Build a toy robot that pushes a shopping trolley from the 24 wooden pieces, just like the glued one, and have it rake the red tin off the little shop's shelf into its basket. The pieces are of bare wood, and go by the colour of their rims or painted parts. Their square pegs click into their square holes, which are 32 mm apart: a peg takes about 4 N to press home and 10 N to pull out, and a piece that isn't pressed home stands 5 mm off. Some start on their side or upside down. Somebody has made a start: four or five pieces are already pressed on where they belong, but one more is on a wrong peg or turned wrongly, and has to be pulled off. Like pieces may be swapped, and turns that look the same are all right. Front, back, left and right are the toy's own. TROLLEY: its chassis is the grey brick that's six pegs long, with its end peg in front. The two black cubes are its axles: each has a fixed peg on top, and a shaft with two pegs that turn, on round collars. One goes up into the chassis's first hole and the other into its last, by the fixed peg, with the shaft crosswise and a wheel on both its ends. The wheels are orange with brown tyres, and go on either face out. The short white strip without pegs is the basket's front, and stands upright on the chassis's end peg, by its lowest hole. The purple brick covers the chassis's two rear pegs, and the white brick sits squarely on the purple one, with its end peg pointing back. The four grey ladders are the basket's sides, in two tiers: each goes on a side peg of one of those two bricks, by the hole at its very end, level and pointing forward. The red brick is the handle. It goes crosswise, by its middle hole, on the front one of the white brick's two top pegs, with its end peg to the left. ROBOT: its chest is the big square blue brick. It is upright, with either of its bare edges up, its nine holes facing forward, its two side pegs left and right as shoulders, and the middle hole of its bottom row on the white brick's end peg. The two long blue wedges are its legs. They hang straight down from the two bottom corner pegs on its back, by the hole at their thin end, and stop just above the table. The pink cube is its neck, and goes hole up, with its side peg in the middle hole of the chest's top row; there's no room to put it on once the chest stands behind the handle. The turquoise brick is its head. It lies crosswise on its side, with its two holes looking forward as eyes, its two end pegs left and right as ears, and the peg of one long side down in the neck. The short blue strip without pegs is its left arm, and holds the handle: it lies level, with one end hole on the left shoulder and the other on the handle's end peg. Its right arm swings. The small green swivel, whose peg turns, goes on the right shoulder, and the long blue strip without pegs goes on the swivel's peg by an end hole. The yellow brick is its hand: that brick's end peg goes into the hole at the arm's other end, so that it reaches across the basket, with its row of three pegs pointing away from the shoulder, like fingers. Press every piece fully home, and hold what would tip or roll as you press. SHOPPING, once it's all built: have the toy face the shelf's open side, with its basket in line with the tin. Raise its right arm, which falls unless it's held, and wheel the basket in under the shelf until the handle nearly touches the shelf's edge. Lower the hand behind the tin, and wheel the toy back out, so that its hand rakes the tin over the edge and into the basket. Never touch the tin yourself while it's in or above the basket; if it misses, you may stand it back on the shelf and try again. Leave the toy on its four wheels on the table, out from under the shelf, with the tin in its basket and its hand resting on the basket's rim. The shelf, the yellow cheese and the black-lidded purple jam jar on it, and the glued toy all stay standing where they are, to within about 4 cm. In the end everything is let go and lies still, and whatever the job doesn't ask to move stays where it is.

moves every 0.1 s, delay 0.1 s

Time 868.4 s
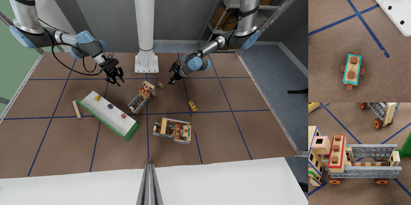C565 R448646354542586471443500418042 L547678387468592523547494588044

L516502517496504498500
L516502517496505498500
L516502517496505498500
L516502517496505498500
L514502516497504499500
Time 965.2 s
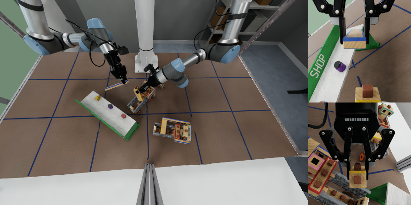C565 R461628344538572443476448418032 L478640334423562484525552582032

R505504502
R505504502
R505504502
R505504502
R504504502
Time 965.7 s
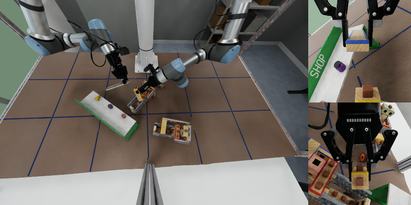C565 R462629345538572443476448418032 L478640334423562484525552582032

R504503502
R504503502
R505503502
R504503501
R503503501
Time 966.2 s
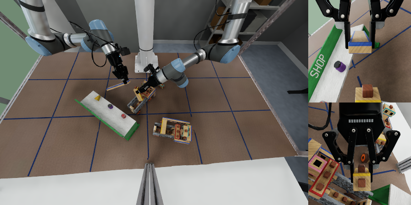C565 R462629345538572443476448418032 L478640334423562484525552582032

R502502501
R502502501
R502501501
R502501501
hold
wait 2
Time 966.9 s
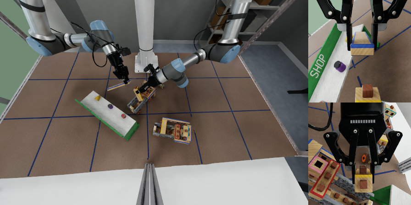C565 R463630345538572443476448418032 L478640334423562484525552582032

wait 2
R504499500
R509498500500501501490
R513498500
R515498500
R515498500
R514499500
